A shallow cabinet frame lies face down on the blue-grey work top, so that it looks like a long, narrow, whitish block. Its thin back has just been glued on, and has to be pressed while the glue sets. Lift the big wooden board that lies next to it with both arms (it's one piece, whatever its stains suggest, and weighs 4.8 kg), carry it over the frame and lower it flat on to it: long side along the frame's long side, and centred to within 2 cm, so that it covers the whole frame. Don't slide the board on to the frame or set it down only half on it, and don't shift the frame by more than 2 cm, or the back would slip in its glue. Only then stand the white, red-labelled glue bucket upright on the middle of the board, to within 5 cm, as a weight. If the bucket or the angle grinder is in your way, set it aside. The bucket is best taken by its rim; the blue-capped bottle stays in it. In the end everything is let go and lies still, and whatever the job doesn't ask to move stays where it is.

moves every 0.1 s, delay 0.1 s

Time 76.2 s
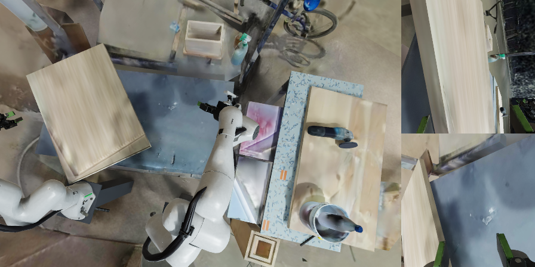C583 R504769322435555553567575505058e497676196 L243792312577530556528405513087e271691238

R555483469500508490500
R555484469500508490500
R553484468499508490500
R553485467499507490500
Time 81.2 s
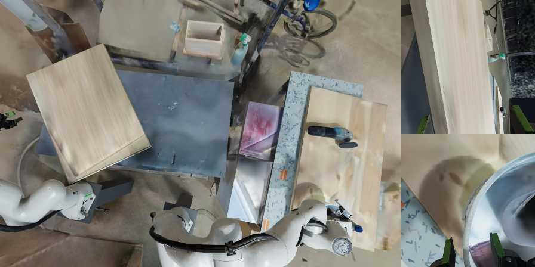C583 R655787185529595515573488432042e524686171 L243792312577530556528405513087e271691238

R502505502500500500460
R501501501500500500469
R501499500500500500471
R500500500500500500479
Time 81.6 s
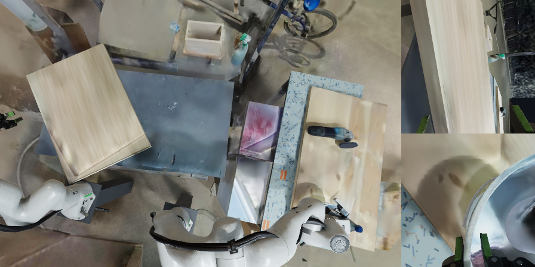C583 R655789185529594515573488432017e525687172 L243792312577530556528405513087e271691238

R500500500500500500488
R501499498500500499495
R501499498500500499495
R501499498500500499495
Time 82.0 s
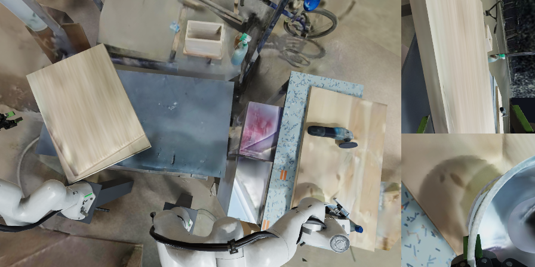C583 R655789186529594515573488433006e525687172 L243792312577530556528405513087e271691238

hold
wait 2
R500494500
R499489501
R497478506
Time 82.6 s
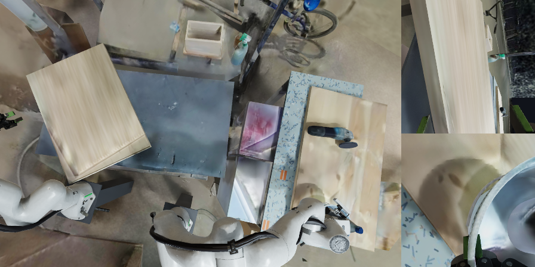C583 R655789185530594515573488432006e525687172 L243792312577530556528405513087e271691238

R496468512500499500495
R493460525500496499495
R489460533500495499495
R480464544500493499495
